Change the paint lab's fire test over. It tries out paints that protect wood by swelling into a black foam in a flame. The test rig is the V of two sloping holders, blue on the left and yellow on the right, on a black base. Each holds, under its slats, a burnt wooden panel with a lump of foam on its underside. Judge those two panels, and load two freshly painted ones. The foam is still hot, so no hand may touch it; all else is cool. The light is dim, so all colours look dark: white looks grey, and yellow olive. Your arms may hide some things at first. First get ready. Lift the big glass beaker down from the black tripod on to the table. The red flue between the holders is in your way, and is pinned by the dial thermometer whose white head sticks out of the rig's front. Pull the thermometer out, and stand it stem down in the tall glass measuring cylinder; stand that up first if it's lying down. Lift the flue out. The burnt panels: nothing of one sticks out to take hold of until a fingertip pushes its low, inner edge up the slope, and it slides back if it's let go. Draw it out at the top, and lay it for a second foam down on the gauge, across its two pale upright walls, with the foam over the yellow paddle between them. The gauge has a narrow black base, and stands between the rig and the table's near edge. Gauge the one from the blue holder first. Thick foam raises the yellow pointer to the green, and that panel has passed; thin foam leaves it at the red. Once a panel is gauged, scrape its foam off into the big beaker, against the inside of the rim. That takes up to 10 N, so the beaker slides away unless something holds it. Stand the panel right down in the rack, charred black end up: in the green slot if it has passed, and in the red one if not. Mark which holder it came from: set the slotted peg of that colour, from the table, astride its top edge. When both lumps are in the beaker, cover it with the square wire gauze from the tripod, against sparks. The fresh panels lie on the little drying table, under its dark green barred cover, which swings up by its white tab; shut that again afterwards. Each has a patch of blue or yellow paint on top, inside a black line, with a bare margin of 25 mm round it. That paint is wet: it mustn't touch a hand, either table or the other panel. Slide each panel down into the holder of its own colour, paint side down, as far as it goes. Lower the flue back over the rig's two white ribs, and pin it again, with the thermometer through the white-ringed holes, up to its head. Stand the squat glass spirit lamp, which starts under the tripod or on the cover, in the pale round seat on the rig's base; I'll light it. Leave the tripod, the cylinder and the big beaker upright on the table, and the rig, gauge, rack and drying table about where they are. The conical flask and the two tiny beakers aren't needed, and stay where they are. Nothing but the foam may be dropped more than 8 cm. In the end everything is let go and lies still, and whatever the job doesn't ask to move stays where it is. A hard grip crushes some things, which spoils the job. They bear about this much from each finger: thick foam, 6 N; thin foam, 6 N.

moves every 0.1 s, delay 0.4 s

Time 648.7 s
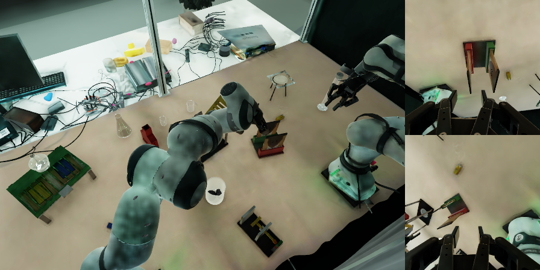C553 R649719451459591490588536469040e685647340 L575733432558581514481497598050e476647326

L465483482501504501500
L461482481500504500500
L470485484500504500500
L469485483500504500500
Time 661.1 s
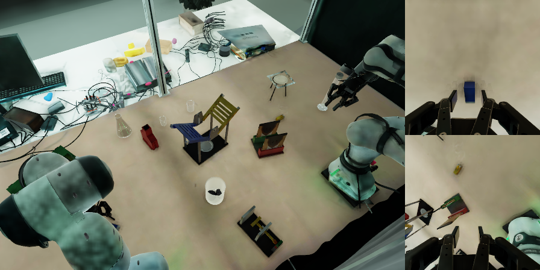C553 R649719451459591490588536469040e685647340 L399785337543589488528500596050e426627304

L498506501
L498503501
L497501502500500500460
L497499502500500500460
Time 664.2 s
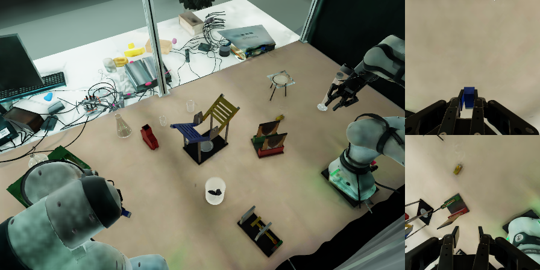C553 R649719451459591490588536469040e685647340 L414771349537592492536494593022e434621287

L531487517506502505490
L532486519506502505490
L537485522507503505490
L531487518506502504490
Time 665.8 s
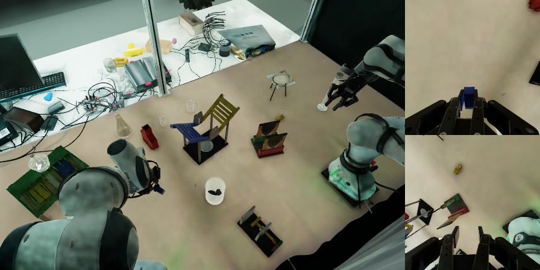C553 R649719451459591490588536469040e685647340 L451758370521597506553483583022e444619275

L531487524505503504490
L532487526506503504490
L537486530506503505490
L531490525505502504490
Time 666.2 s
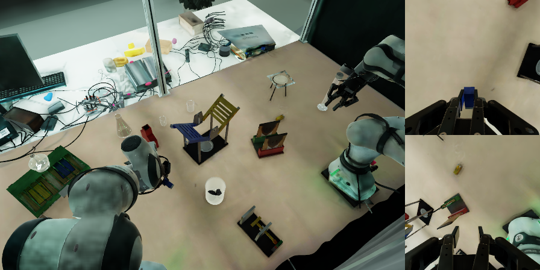C553 R649719451459591490588536469040e685647340 L461754376519598511557480580022e446619274

L533491526505502504490
L534492528505503504490
L539491531506504504490
L533494526505503503490
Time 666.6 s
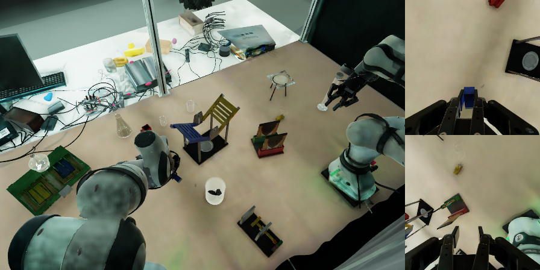C553 R649719451459591490588536469040e685647340 L470750381516598515561478576022e448619274

L535494527506502504490
L536494528506502504490
L542492531508503505490
L533494526506502503490
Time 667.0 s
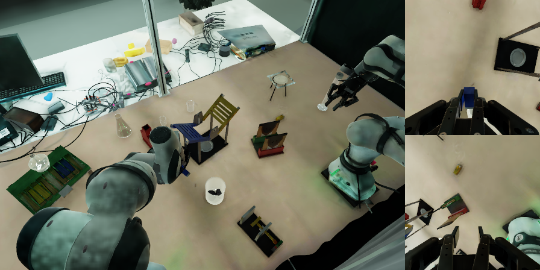C553 R649719451459591490588536469040e685647340 L479746387513597520565477572022e450619276

L535494527506502504490
L536494529507502504490
L541493532509503505490
L535495527507502503490
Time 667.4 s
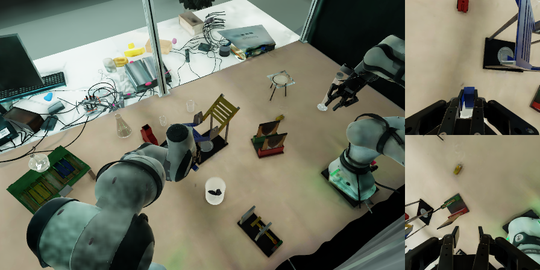C553 R649719451459591490588536469040e685647340 L489743392508596526569476568022e452619280

L537496527508502503490
L539496528508502504490
L544495530510503505490
L537497525507502503490
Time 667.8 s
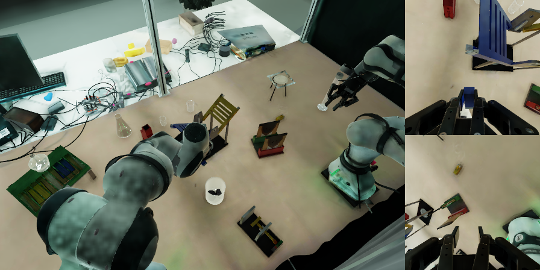C553 R649719451459591490588536469040e685647340 L499741397504594533573475563022e453620284

L538498524507502504490
L539497525508502506490
L544496527510502508490
L538497523508501505490
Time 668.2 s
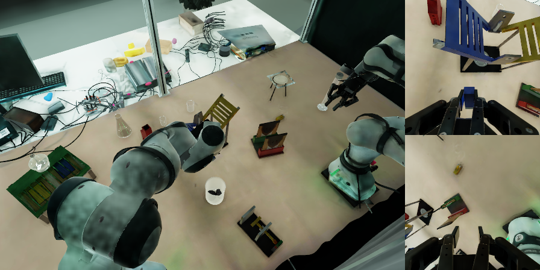C553 R649719451459591490588536469040e685647340 L509738403500591542577473558022e454621290

L540497524508501505490
L540496527509501506490
L544495530511502507490
L538497525508501505490
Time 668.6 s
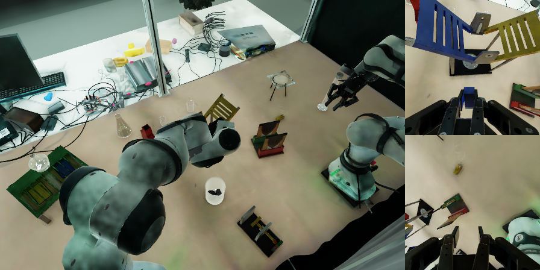C553 R649719451459591490588536469040e685647340 L519737408497587550581474552022e456623296

L540498525509501505490
L541497527510502506490
L545496530512502507490
L538498525509501505490
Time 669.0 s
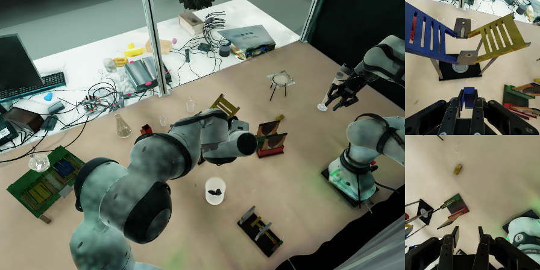C553 R649719451459591490588536469040e685647340 L529735412493582557585475546022e459626303

L540498526509501505490
L541498528510502506490
L545496532512502507490
L537498526510501505490
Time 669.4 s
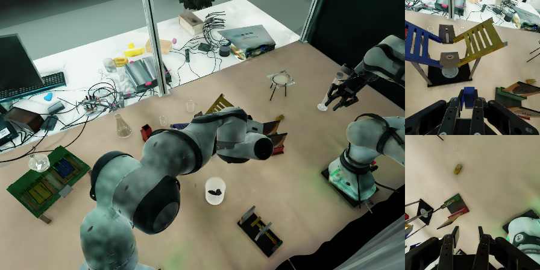C553 R649719451459591490588536469040e685647340 L540733417490575565588477541022e464629309

L539499526510501505490
L541498528511502506490
L545495531513502507490
L537498526510501505490
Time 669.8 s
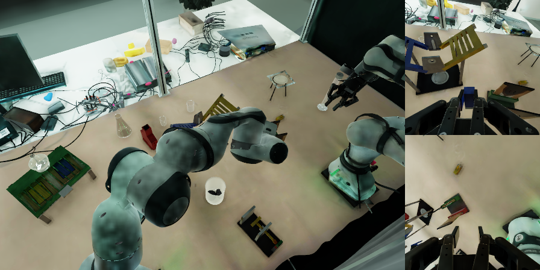C553 R649719451459591490588536469040e685647340 L550731422488569572591479535022e470634314

L539499526510501505490
L541498528511502506490
L543496530512503507490
L536498525510502506490
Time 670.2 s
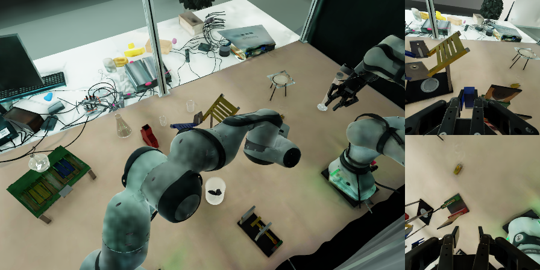C553 R649719451459591490588536469040e685647340 L561729427486561578594482530022e477640318

L533504523509502506490
L528507521508501505490
L525508520507501505490
L519507517506500504490
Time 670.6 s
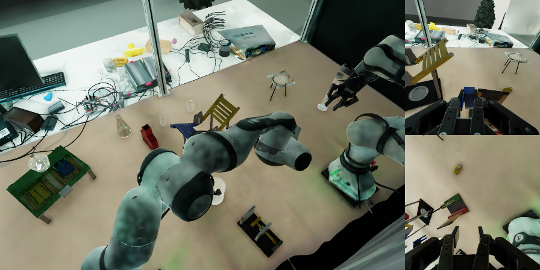C553 R649719451459591490588536469040e685647340 L571728431486552584595484525022e484647321

L514509513505500503490
L509510511504500502490
L506510509503499502490
L505510508503499501490
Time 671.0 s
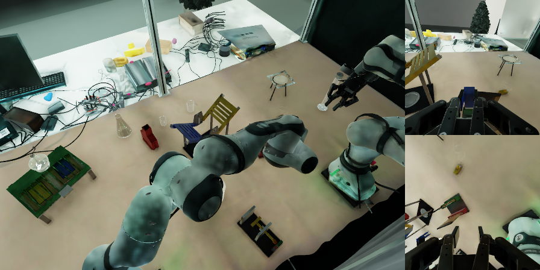C553 R649719451459591490588536469040e685647340 L578729435486547587597487522022e490654323

L505509507503499501490
L505509506503499501490
L505509506503499501490
L504506506504499500490
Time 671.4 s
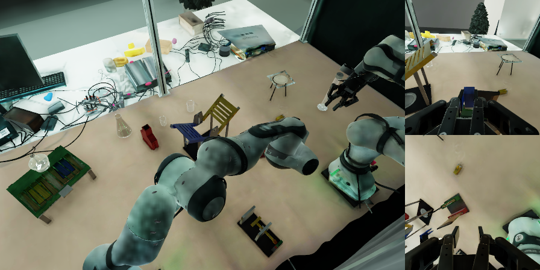C553 R649719451459591490588536469040e685647340 L580733436486546588597488522022e492658324

L504504506504499500490
L504501506504499500490
L504500506504499499490
L504499505503499499490
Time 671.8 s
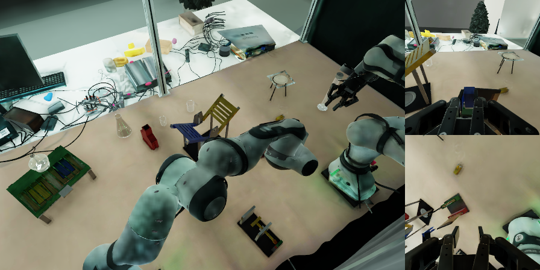C553 R649719451459591490588536469040e685647340 L580735437486546588597489522022e493659325

L504500505503499499490
L504501504
L503501503
L502501502
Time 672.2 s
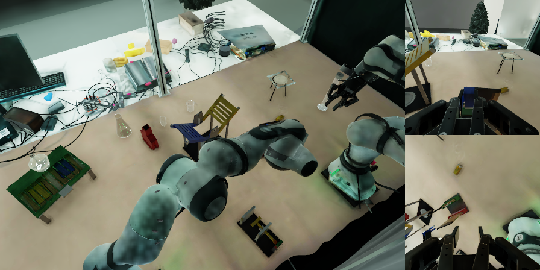C553 R649719451459591490588536469040e685647340 L580736437486546588597489521022e493660325

hold
hold
hold
hold
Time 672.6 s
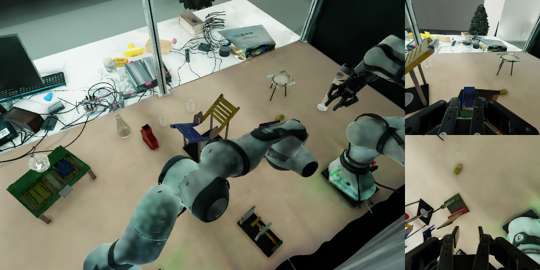C553 R649719451459591490588536469040e685647340 L581736438485544589597488522022e494661325

hold
hold
hold
hold
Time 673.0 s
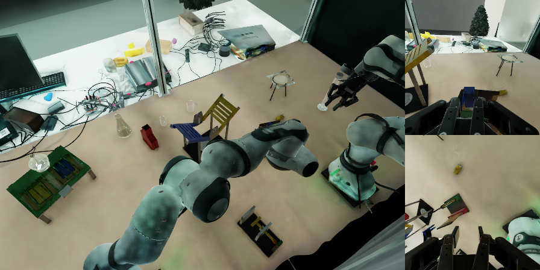C553 R649719451459591490588536469040e685647340 L581736438485543589597488522022e494662325

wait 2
L497500509
L496500519
L495500528
L497502535
L500504536
L502505534
L505505529
L507505519
L508504512
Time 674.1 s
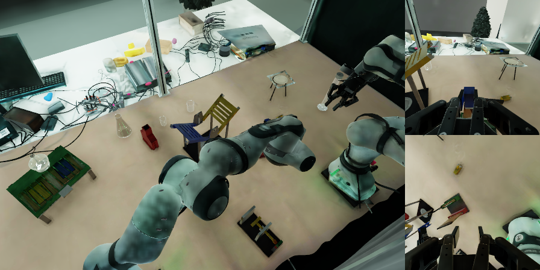C553 R649719451459591490588536469040e685647340 L578735445483543589596488524022e494664327

L509503507
L508502504
L508502503
L506502503
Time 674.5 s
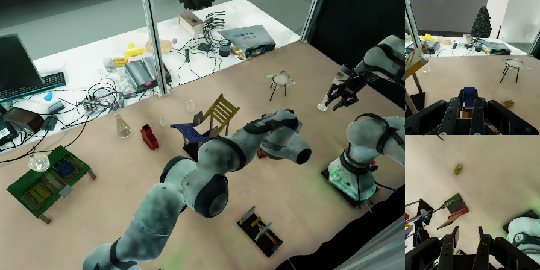C553 R649719451459591490588536469040e685647340 L577735452483543589596488524022e494669330

L504502502
L502501501
L501504500
L500506499
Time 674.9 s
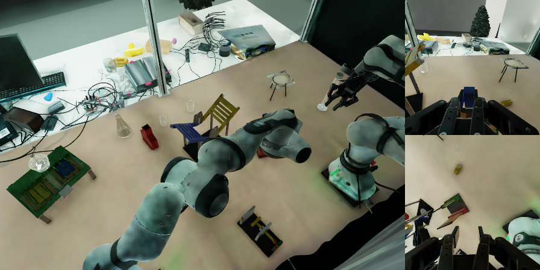C553 R649719451459591490588536469040e685647340 L578736453484543589597488523022e494670330

L500509499
L499510499
L499510500
L499509500
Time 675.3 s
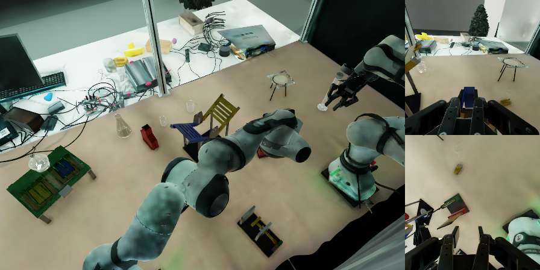C553 R649719451459591490588536469040e685647340 L579736453485544589597488522022e495671330

L499506500
L500505500
L500505500
L500504501
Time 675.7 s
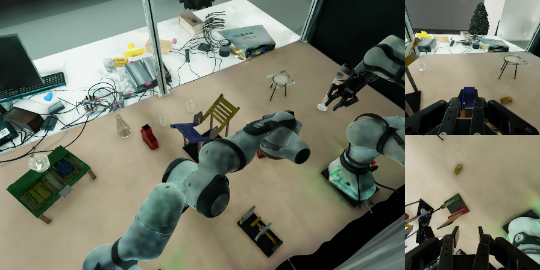C553 R649719451459591490588536469040e685647340 L579740453485545588597489522022e495672331

L499502501
hold
L499498501
L500497500
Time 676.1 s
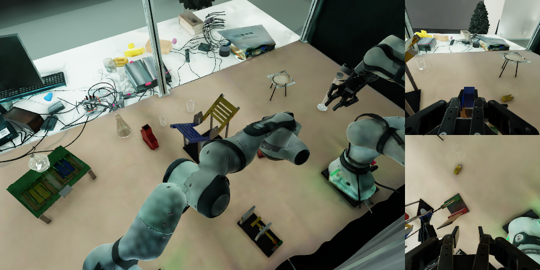C553 R649719451459591490588536469040e685647340 L579742453485545588597490522022e496674331

L500498500
hold
hold
hold
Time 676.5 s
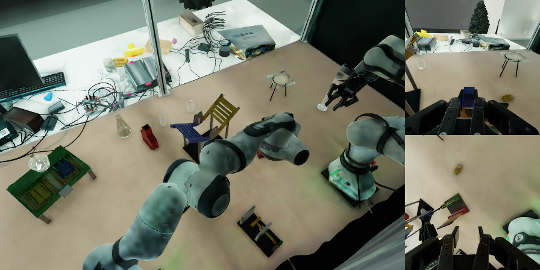C553 R649719451459591490588536469040e685647340 L579743453485545588597490522022e496674331

hold
hold
L499504499
L499508499
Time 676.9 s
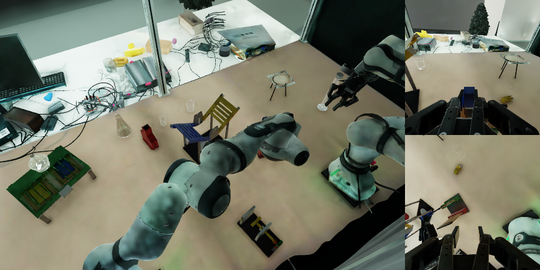C553 R649719451459591490588536469040e685647340 L580742453485544589597488522022e496674331

L499511499
L499509499
L499509499
L500508499
L500509499
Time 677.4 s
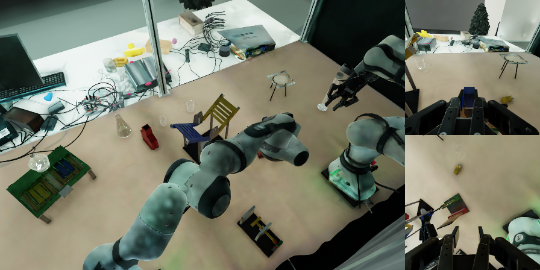C553 R649719451459591490588536469040e685647340 L579743453485543589597488522022e496674331

L500509500
L500508499
L501508499
L501508499
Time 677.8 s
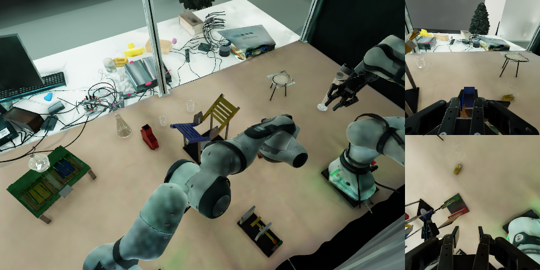C553 R649719451459591490588536469040e685647340 L579746453485543589597488522022e496675331

L501508499
L501508499
L501508499
L501508499
L501508499
L501508499
L501508498
L501508498
L501508498
L501508498
R491506512501501499510 L501504498
R483511523501502498510 L501501498
R476516532501503497508 L501498498
R472521536499503496500 L501498498499500500519
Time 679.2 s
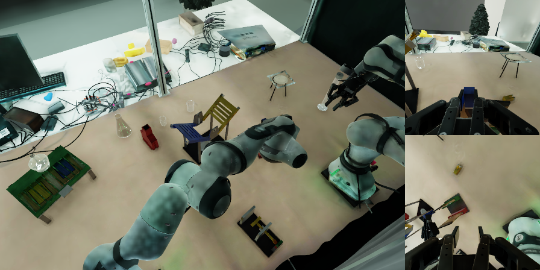C553 R649719451459591490588536469040e685646340 L579746453485543589597488522022e496676331

R472523538498503495500 L501498498499500500519
R472523539498503495500 L501498498499500500519
R471521541498503495500 L500496499499500500510
R470519543498502495500 L499493500
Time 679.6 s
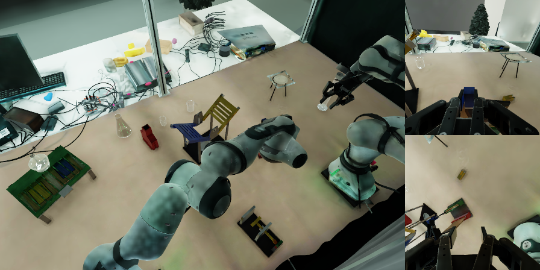C553 R644721457459591495587538468050e686643343 L579746453485543589597488522022e496676331

R469518543498502495500 L499491500
R468519544498502494500 L499485487
R467521544498503494500 L500480473
R467521542498503495500 L499477462
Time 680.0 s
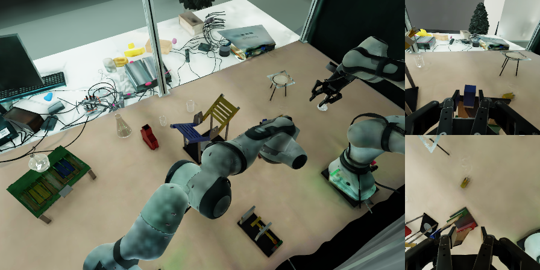C553 R637727467462592498587535464050e685633355 L579747453486543589597488521041e497676331

R468523539499503495500 L482476461497498500500
R469524536499504495500 L464476464495497501500
R471524532500504495500 L451478470494497501500
R473524527500505494500 L442479474492497500500
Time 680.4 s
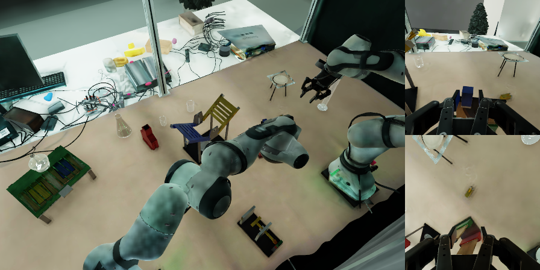C553 R630732478467594501587531461050e681625370 L581744451487544589597487521040e496674330

R475524524501506493500 L438481474491498500500
R477525521501506492500 L439482473491499499500
R485519517500504493500 L453487476493500500500
R489520514501504492500 L454487475493500500500
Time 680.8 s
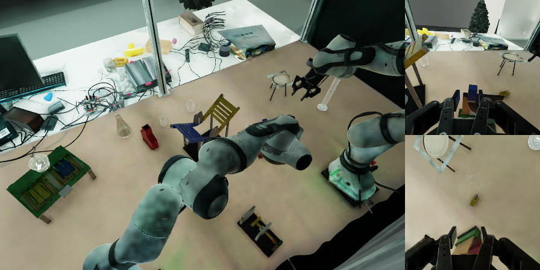C553 R623738487471596504586528456050e676620384 L577738444486547587597487522040e492663327

R492521513502506491500 L453488473493500500500
R492524512503507489500 L449487472492500500500
R493519509501505492500 L458489476493501501500
R493520506501506491500 L456486477493501501500
